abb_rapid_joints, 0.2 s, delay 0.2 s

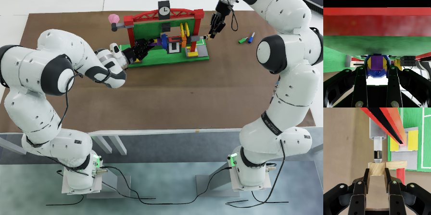R joints -6 28 15 -81 14 87 -84, 578 -247 178, -41 30 -86, 91 9 -40, 28. L joints -12 7 -14 -142 -142 116 73, 537 60 166, 57 -82 -3, 1 -2 100, 34. Camera -249 16 1089, 42 0 -91, -2 -100 -1
T_ROB_R: MoveAbsJ [-6.1,28.0,15.1,-80.8,14.3,87.0,-83.7], vmax, fine, tool0;
T_ROB_R: g_MoveTo 27.9;
T_ROB_L: MoveAbsJ [-12.0,7.5,-13.8,-141.8,-142.3,116.4,72.7], vmax, fine, tool0;
T_ROB_L: g_MoveTo 33.7;

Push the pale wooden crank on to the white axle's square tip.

T_ROB_R: MoveAbsJ [-4.8,27.5,15.1,-81.4,13.8,88.2,-81.4], vmax, fine, tool0;
T_ROB_R: g_MoveTo 0.2;
T_ROB_L: MoveAbsJ [-12.0,7.3,-13.7,-141.9,-142.4,116.2,73.0], vmax, fine, tool0;
T_ROB_L: g_MoveTo 0.0;
